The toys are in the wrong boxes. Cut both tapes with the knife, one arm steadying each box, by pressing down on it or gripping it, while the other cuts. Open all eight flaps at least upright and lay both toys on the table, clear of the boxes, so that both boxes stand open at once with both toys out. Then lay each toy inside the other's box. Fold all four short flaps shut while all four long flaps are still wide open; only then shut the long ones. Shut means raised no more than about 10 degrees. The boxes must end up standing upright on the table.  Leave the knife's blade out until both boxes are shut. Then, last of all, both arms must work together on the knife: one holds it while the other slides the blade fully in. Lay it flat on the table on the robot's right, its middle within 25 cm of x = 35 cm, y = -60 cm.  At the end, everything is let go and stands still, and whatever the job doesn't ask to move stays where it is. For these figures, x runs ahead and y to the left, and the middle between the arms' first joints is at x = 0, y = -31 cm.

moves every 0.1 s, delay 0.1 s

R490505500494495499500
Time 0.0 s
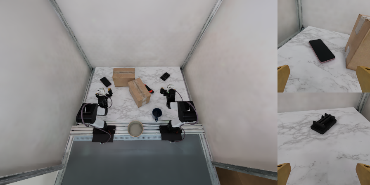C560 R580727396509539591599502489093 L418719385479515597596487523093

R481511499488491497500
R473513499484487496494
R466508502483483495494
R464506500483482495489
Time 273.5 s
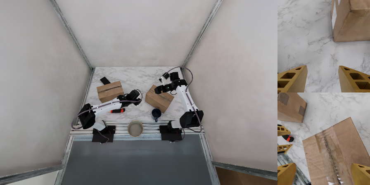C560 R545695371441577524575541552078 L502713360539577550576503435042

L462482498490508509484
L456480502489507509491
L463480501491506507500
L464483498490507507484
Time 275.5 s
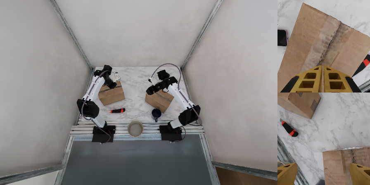C560 R525693368444581516564530571074 L445700383514597521571505430000

R471509490499492492495 L470498491489503503500
R462510487500489492500 L464496498490502503500
R470510488499491493500 L468497496491501503500
R473513489500492493495 L479503490492501502500
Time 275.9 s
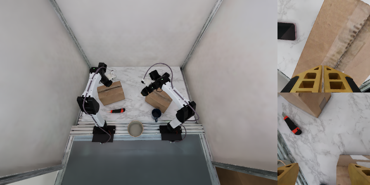C560 R514695366447584510556525579070 L435700387511598518572504431000

R473516489501491493495 L489508484492502502500
R466519486501489492500 L490512485492501502500
R472516489501491494500 L491513485492500501500
R472517490502491494500 L492515484491500501500
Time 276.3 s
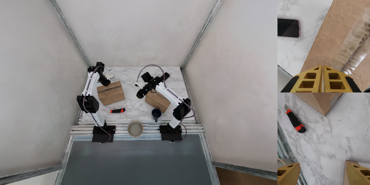C560 R504699362452588504548522585066 L431701387510598516572504431000

R472518490504490494500 L495515485492501501500
R465521489505488494500 L497516485493501501500
R470519491504489495500 L497514486493501501500
R470519493505489496493 L497510487494501501500
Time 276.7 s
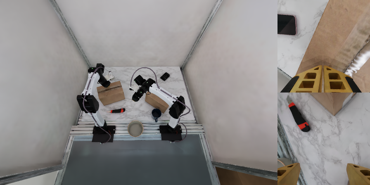C560 R495705357458591500540519590066 L430705386510599513572502431000

R469519493506489497493 L497507488495501500500
R464521490507487496500 L497509488495501500500
R469519491506489497500 L497508487495501500500
R469520492506489497500 L497507487495501500500
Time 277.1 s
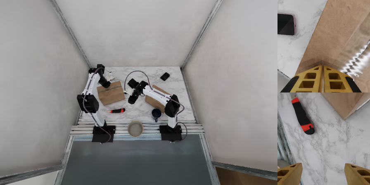C560 R486712353462593497530515594059 L430707386510599513572502431000

R469520492506489497500 L497508487495501501500
R464522490506487496500 L497510487495501501500
R470520490505489497500 L497510487495501500500
R472522488505489496500 L497512487495501500500
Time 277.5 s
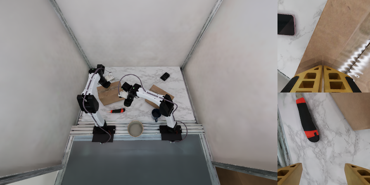C560 R476718350466594497519511598059 L430707386510599514572502431000

R473523487506489496500 L498514487494501500500
R467525486506487496500 L497516487494501500500
R473523486505489496500 L497516487493501501500
R475524485505489496500 L497510483491501501500
